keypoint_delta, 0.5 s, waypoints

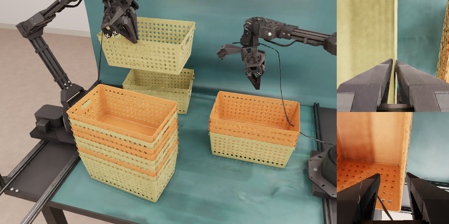R 284 575 906, 15 97 -21, 29 16 95, 26. L -113 382 879, 46 89 1, -33 18 -93, 2. Camera 807, -2 60 80, 100 4 0

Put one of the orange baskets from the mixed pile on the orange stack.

R441441454438508524445505533 L524553594501500511495502503
